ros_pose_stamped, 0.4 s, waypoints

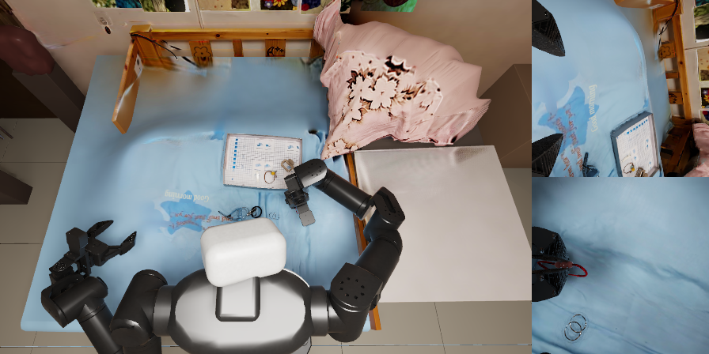R 403 -187 115, 7 -14 -99, -34 93 -15, 7. L 272 436 279, 76 -34 -56, -39 -92 2, 92. Camera -1 -46 1320, 40 -1 -91, 0 -100 1
right_pose: {position: {x: 0.4030, y: -0.1867, z: 0.1152}, orientation: {x: -0.173, y: 0.982, z: -0.074, w: 0.025}}
right_gripper: {position: 0.0073}
left_pose: {position: {x: 0.2722, y: 0.4360, z: 0.2793}, orientation: {x: 0.865, y: -0.173, z: 0.460, w: 0.102}}
left_gripper: {position: 0.0924}

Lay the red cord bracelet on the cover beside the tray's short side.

right_pose: {position: {x: 0.5165, y: -0.3119, z: 0.1401}, orientation: {x: -0.025, y: 0.996, z: -0.074, w: 0.052}}
right_gripper: {position: 0.0017}
